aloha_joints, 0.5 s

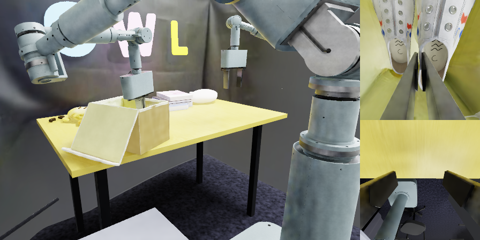R joints 12 50 35 -111 70 108 59, 401 -301 197, -1 1 -100, 1 -100 -1, 88. L joints -20 61 -6 -108 -68 86 -103, 404 217 112, 0 -8 -100, 42 -91 7, 4. Camera -455 654 364, 78 -57 -27, -59 -81 -1
[-0.354, 1.070, -0.104, -1.891, -1.185, 1.508, -1.798, 0.05, 0.211, 0.869, 0.602, -1.930, 1.223, 1.889, 1.034, 1.00]

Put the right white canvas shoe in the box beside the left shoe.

[-0.288, 1.074, -0.044, -1.885, -1.063, 1.451, -1.819, 0.00, 0.212, 0.875, 0.601, -1.931, 1.220, 1.889, 1.036, 1.00]
